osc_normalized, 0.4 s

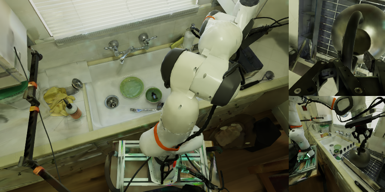R 541 -375 289, 22 -25 -94, -48 81 -33, 46. Camera -174 107 1075, 45 0 -89, 0 -100 0

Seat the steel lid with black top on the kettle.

[-0.001, -0.003, 0.001, 0.003, -0.003, 0.000, -0.04]
